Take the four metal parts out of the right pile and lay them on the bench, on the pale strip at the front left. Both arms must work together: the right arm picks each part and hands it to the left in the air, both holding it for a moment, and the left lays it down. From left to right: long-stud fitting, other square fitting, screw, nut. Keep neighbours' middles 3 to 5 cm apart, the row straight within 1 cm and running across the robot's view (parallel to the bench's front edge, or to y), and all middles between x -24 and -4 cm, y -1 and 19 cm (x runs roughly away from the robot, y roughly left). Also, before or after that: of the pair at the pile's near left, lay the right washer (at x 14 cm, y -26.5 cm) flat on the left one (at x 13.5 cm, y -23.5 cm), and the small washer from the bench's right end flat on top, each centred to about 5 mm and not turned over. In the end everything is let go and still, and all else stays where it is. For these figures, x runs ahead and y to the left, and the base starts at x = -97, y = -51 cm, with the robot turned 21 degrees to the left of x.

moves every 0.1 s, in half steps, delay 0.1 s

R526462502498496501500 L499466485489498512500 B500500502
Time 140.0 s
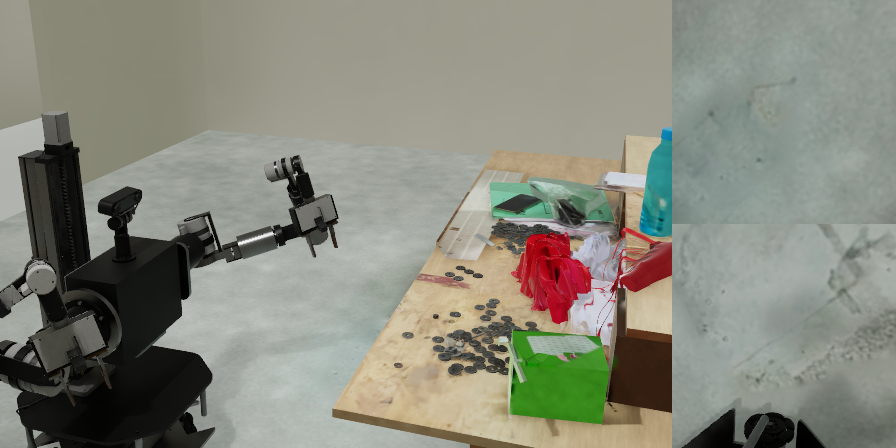C520 R365732614529595492416522451074e283692575 L491734829528595490415520451075e481733876 E500508

R552424506497492503500 L501430470478496524500
R559416508497490503500 L501420466475496527500e492432507
R561418505496490501500 L499422465476496529500e488430514
R561416505494490502500 L501420470477494526500
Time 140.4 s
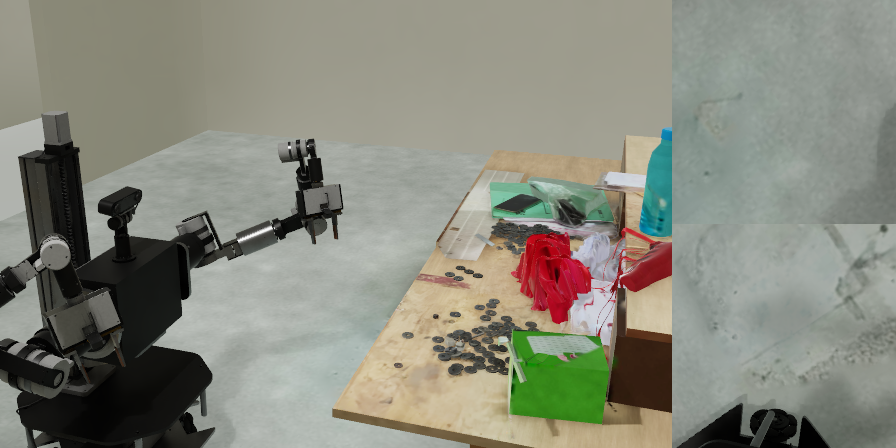C520 R376716615529595492419520445074e291680580 L491720822511596475415496447075e481723874 E500508

R559416508495490504500 L502420468477494526500
R559418508497490503500 L501420466478494528500
R559418508497490503500 L500420466477496526500e486444490
R559418508497490503500 L500420466475496527500e483446493
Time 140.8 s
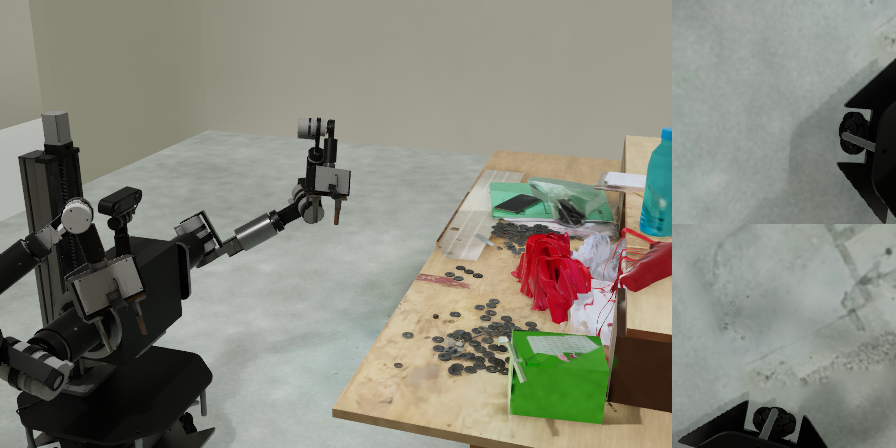C520 R389697617527596492423516438074e305667589 L491702815492591458421469447075e478711871 E500508

R561416507496490501500 L500420468475494527500
R561416507494490502500 L500420466477494526500
R562418509495490504500 L500420466477496526500
R562418509497492503500 L500420466477496526500
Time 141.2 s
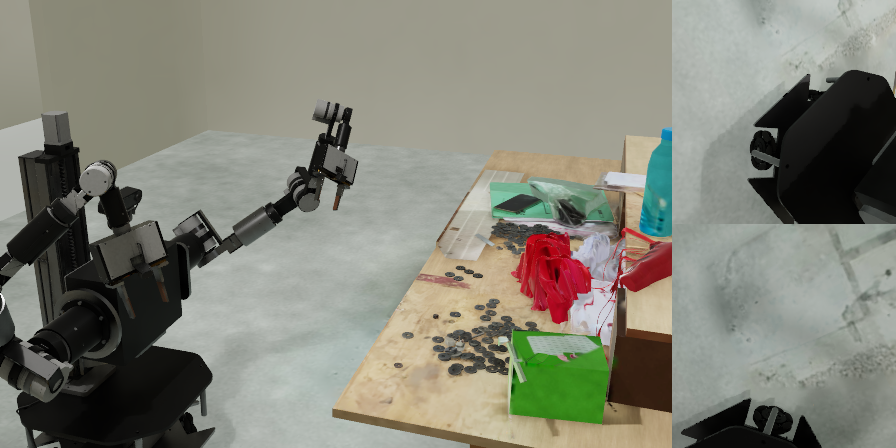C520 R402678618526596491428513432074e322657602 L491685808476578442433443452075e474699868 E500508

R562416509496492501500 L500420466475496527500
R560418510496490501500 L500420466475496527500
R556428505497492503500 L500420466478496528500
R539456508 L498454482488498514500
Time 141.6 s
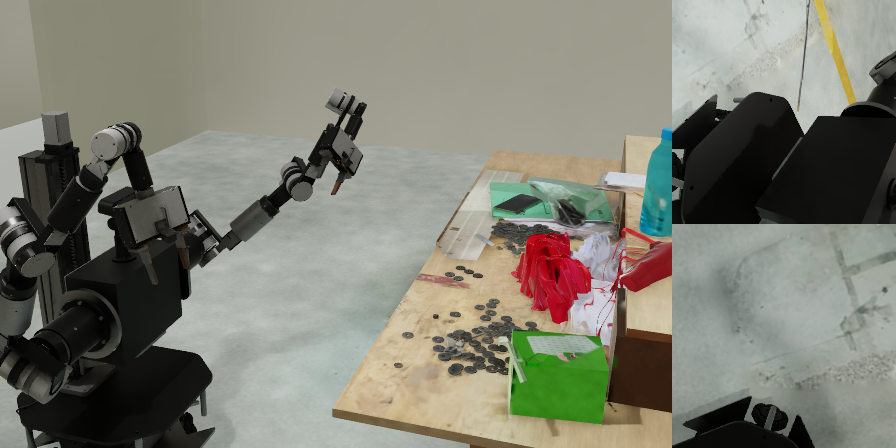C520 R414660618525596490433510427074e343651624 L492667800463558428449422463075e469689863 E500508

R542456518494494494500 L498454482487496513500
R530460509496494501500 L501464485489498512500
R532454507495494497500e538468500 L503454484488498514500
R528460501497496499500e529468480 L504462486490498514500
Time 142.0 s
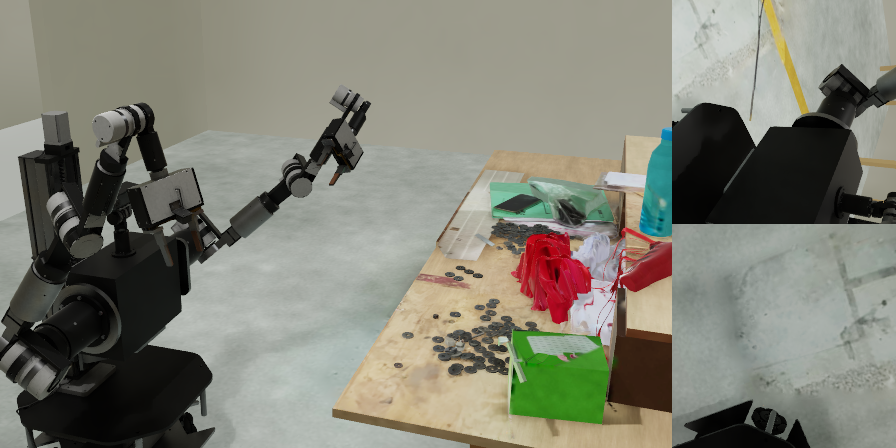C520 R421652620526596489435509424074e360649643 L491659797460549423456416469075e469686862 E500508

R506478500504500511500e531470473 L501492497
R527464498496498501500e523464486 L503464484489498512500
R526460502497496499500 L502462487489498512500
R507480502503498510500e521468481 L501490497
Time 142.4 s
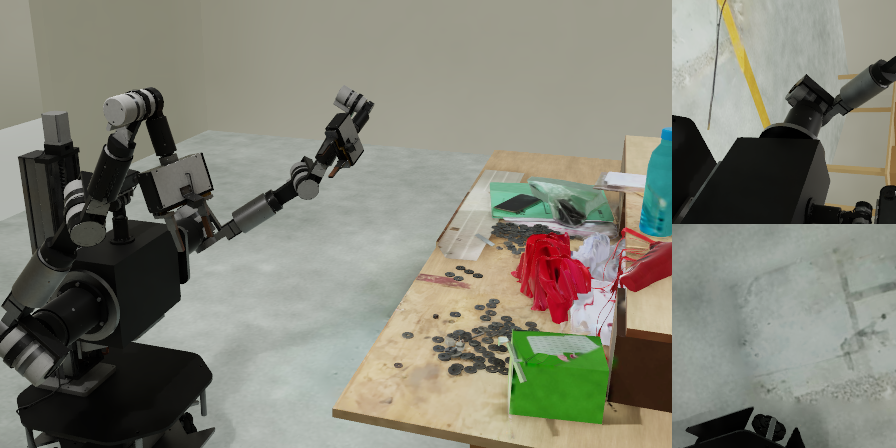C520 R427643621527596488438508422074e364641641 L491651794457538418466409476075e475689864 E500508

R526460502497496497500e516464484 L503460484490498514500
R526462496496498499500 L502462487490496514500
R508482498501500510500 L502492499
R526460502497496497500 L504462486489498512500
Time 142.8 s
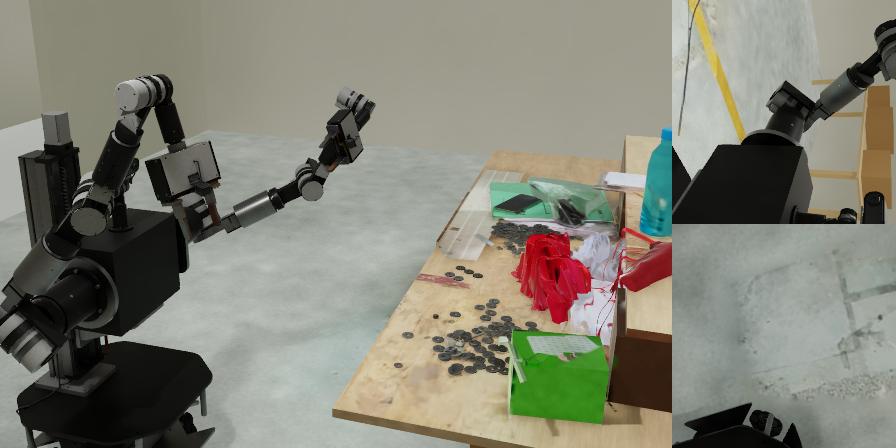C520 R431638621525596489440506420074e367634639 L492646792456531416472406480075e479691866 E500508

R524460503497496497500 L501460485489498512500
R506482500503498510500 L499492498
R526460502497494497500 L503462484490498514500
R526460502497496497500 L503460484490498514500
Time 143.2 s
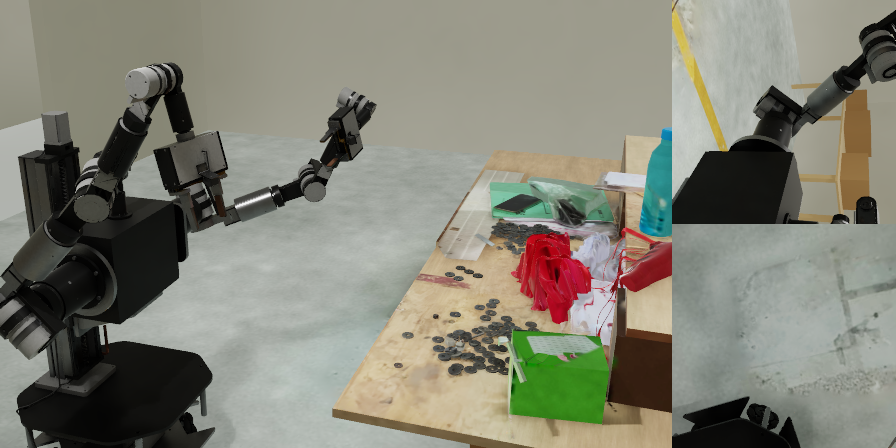C520 R435631622525596488442505419074e370626639 L492640789455522413479403486075e481692867 E500508

R507482502501500510500e517466488 L499492498
R524460503497496497500e507456489 L502460487490498514500
R525460498497496497500 L504460486490498514500
R506482498501500510500 L501492497
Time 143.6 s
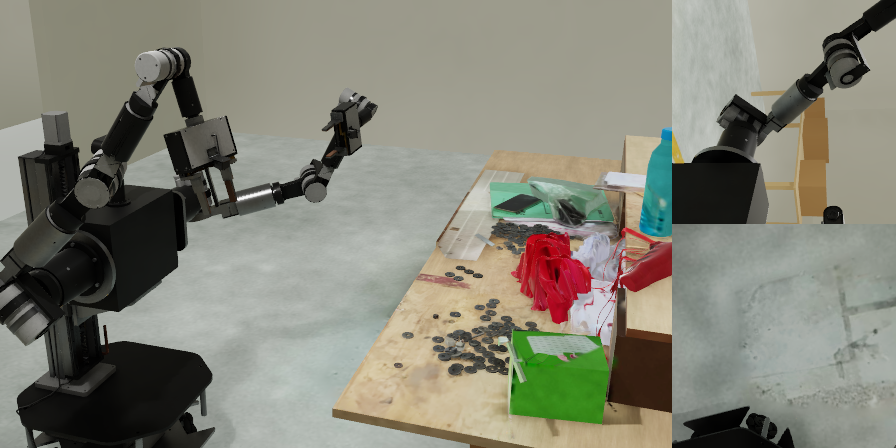C520 R440624623526596488445505417074e372618638 L492633786455512412488401493075e481692867 E500508

R525460500497496499500 L501460485489498512500
R526460502497496499500 L501460485489498512500
R509482501501500510500 L501492497
R526460502497496497500 L504460486487498513500
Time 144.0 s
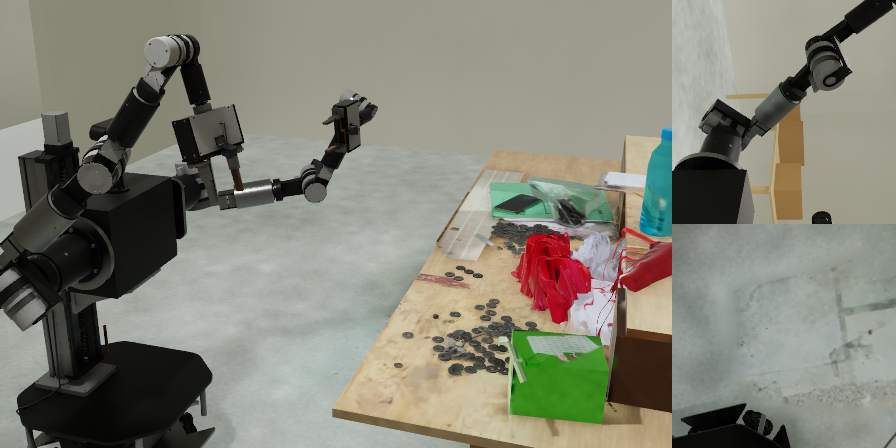C520 R444619623524596488446503416074e375610638 L492628784455505411494400498075e481692868 E500508

R526458502497496497500 L501460485487498513500
R508480499503498510500 L499494496
R524460503497494499500 L504460486490498514500
R524460503497496499500 L504460486490498514500
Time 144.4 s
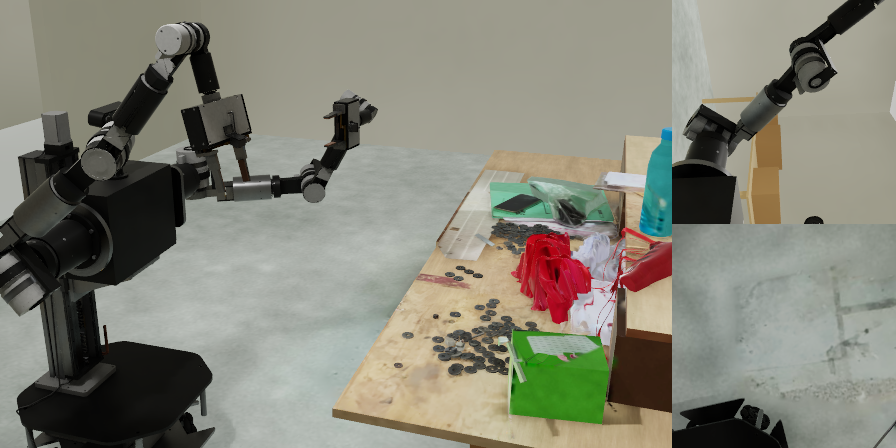C520 R448614623524596488448502415074e377604638 L492624783456498410499400503075e480693868 E500508

R508480499503500510500 L499492496
R504492499502500508500
R502494499 L500496500
hold
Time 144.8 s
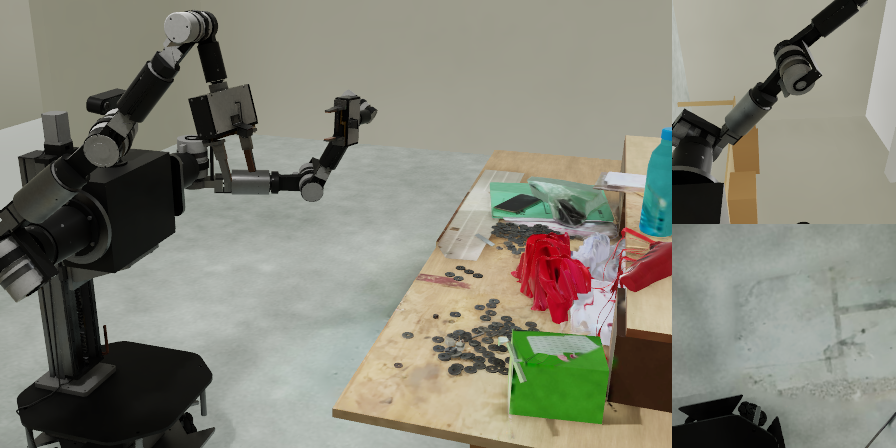C520 R451609623522597488450501414074e379596638 L492619781457491410505400507074e479692868 E499509

hold
hold
E410571
E410571
E456525
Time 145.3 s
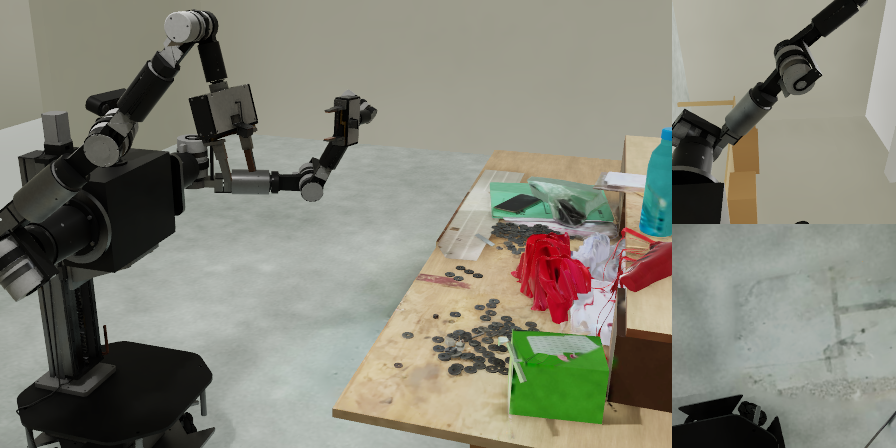C520 R451609623522597488450501414074e379596638 L492619781457491410505400508074e479692868 E490518

E492501
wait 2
B505499501
B510499502
B515498503
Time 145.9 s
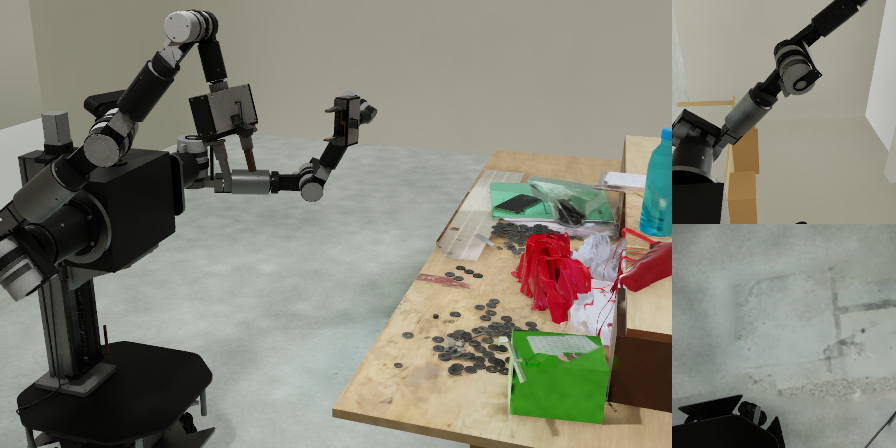C520 R451609623522597488450501414074e379596638 L492619781457491410505400508074e479692868 E482522

B519497504
B520497504
B520496504
B520496505
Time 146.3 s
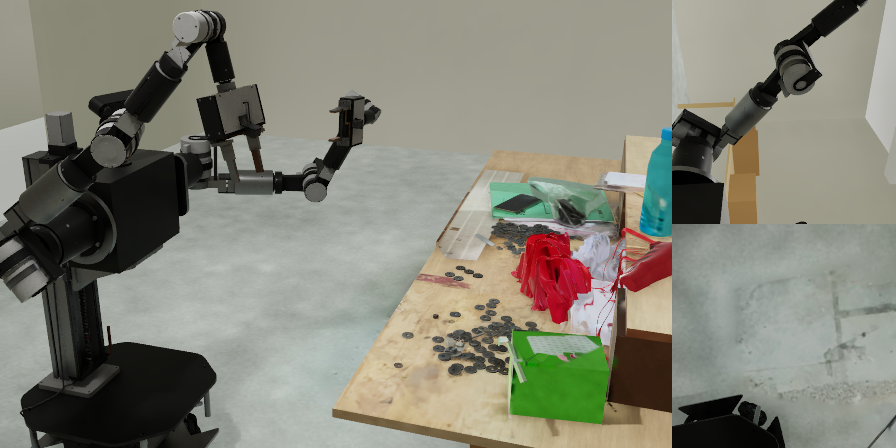C520 R456609622522597488450501413074e384596637 L496619780457491410505400508074e482692867 E482522

B520496505
B520497505
B520497505
B520497505
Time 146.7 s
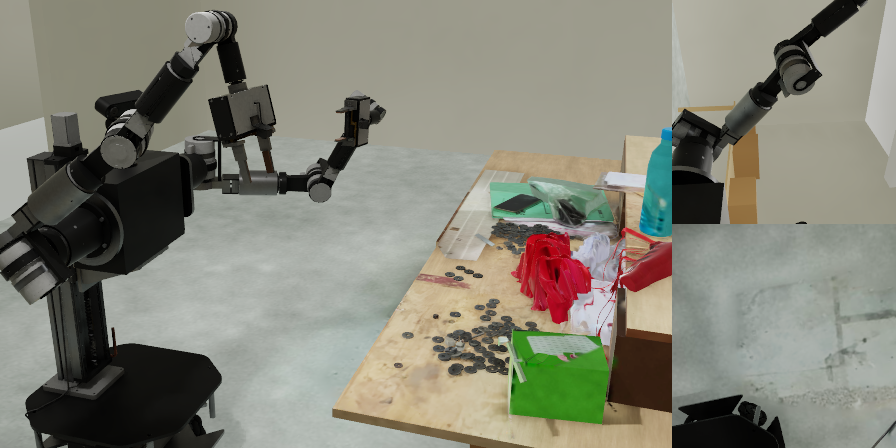C520 R461609621522597488451501413074e390596635 L501619779458491410505400508074e486692866 E482522

B520497505
B520496505
B520496504
B520496504
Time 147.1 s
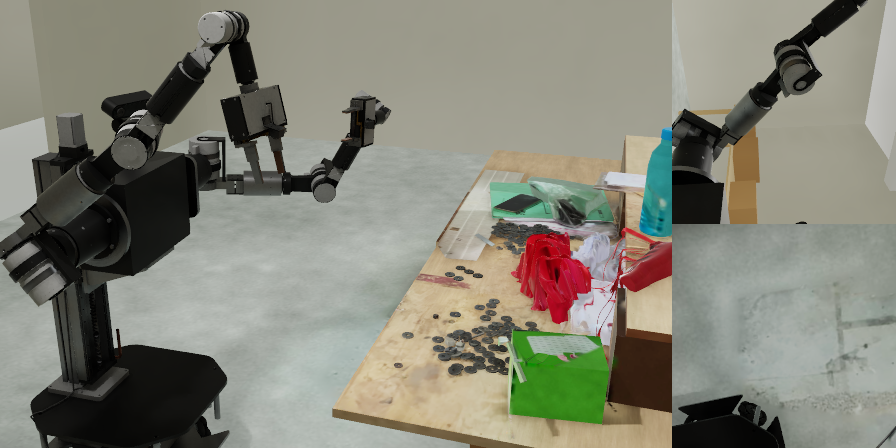C520 R467609620523597489452501412074e395596633 L505619778459491409505400508074e490692865 E482522

B520496505
B520497505
B521497505
B521497505
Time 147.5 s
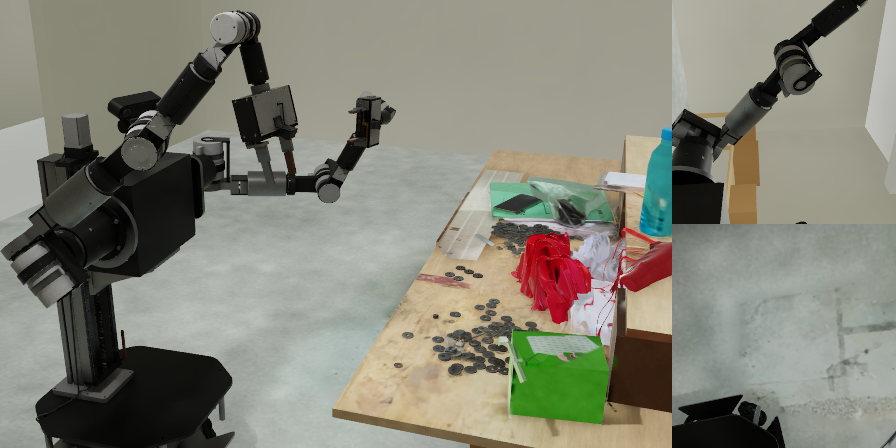C520 R473609619523597489452501412074e401596631 L510619777459491409505400508074e493692864 E482522

B521496505
B520496505
B520496505
B520496505
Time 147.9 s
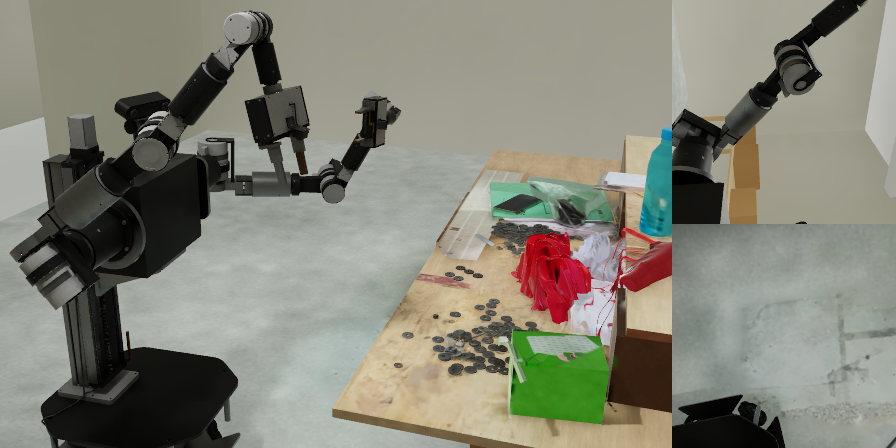C520 R479609618523597489453501412074e407596630 L514619777460491409505400508074e497692864 E482522

B520497505
B520497505
B520497505
B520496505
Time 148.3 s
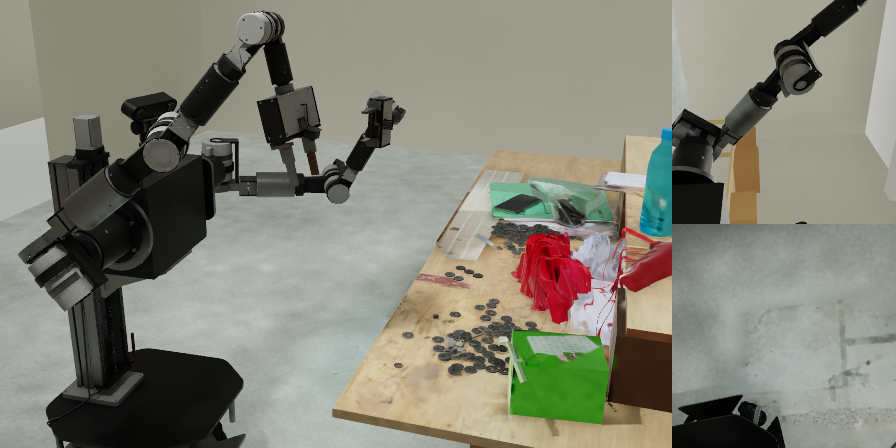C520 R485609617523597489454501411074e413596628 L519619776461491408505400508074e501692863 E482522

B520496505
B520496505
B520496505
B520496504
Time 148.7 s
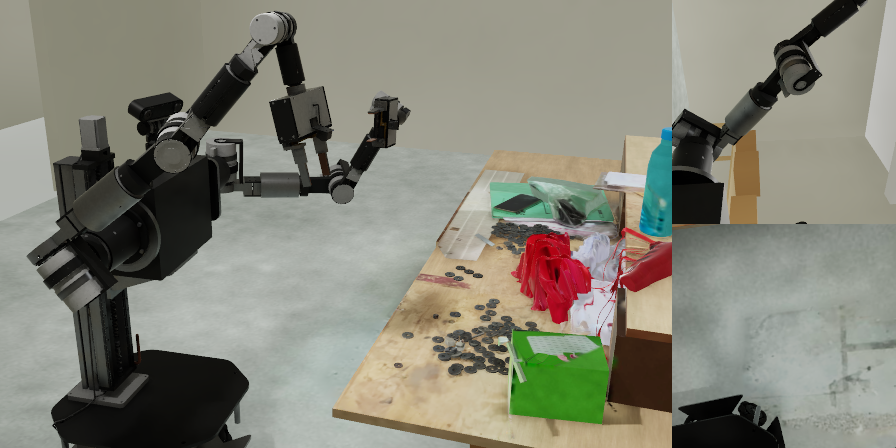C520 R491609616523597489455501411074e418596627 L523619776462491408504400508074e505692862 E482522

B520497504
B520497505
B520497505
B520496505
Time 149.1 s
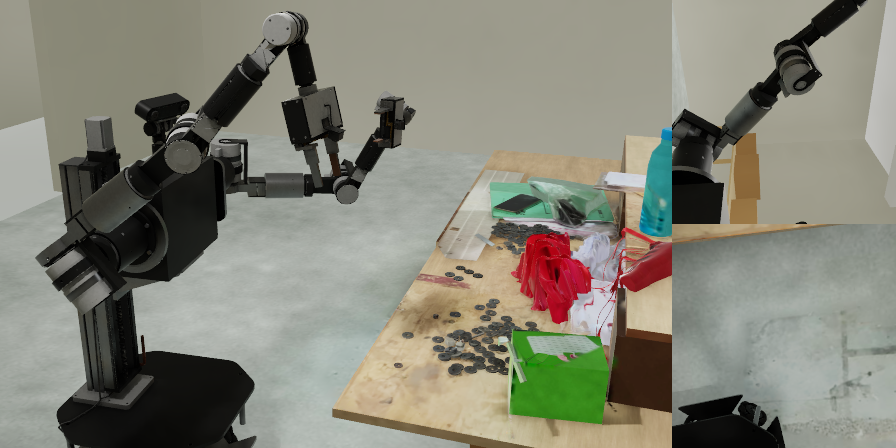C520 R496609615523597490455501411074e424596625 L528619775462491408504400508074e508692861 E482522

B520496505
B520496505
B520496505
B520497505
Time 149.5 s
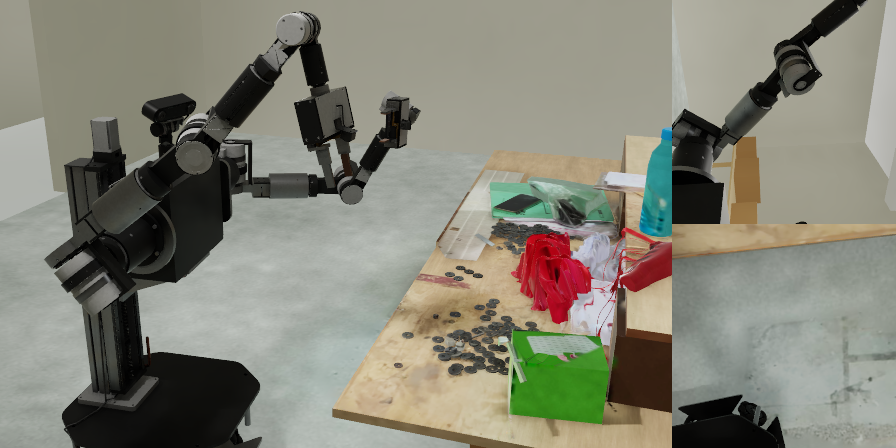C520 R502609615523597490456501410074e430596624 L532619775463491407504400508075e512692861 E482522

B520497505
B521497505
B520496505
B520496505
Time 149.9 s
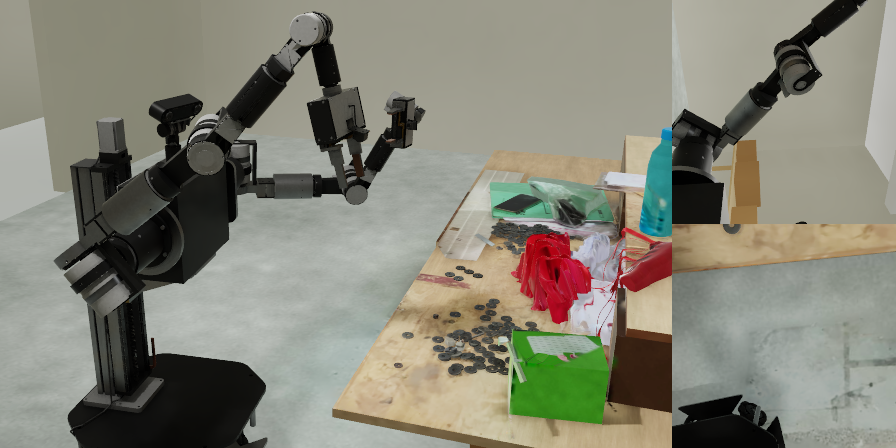C520 R508609614523597490457501410074e436596623 L536619774464491407504400508075e516692860 E482522

B520496505
B520496504
B520496505
B521496505
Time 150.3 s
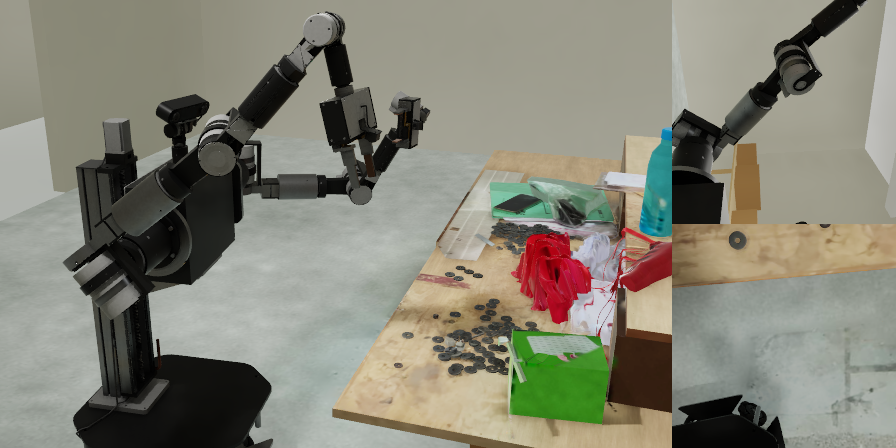C520 R514609613523597490458501409074e441596621 L541619774465491407504400508075e520692859 E482522

B521496505
B520497505
B520497505
B520497505
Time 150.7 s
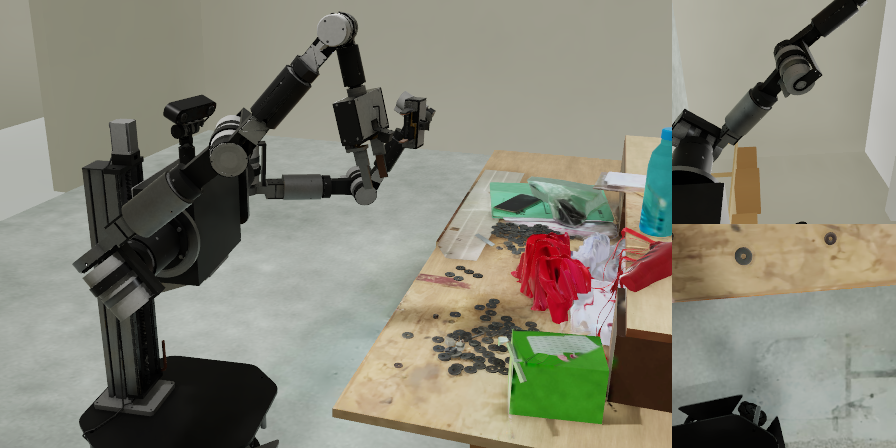C520 R520609613523597490459501409074e447596620 L546619773466491406504400508075e523692859 E482522

B520496505
B520496505
B520496505
B520496504
